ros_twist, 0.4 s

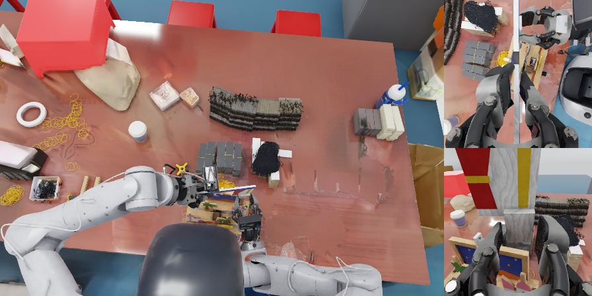R 429 -111 275, 96 22 17, 23 -97 -4, 42. L 389 6 406, 27 -63 -73, -96 -22 -17, 6. Camera 58 -50 1396, 44 2 -90, 8 -100 1

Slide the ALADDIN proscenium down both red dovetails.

right_twist: {linear: {x: -0.039, y: -0.011, z: -0.005}, angular: {x: 0.00, y: 0.00, z: 0.00}}
right_gripper: {position: 0.044}
left_twist: {linear: {x: 0.000, y: 0.000, z: 0.000}, angular: {x: 0.00, y: 0.00, z: 0.00}}
left_gripper: {position: 0.000}
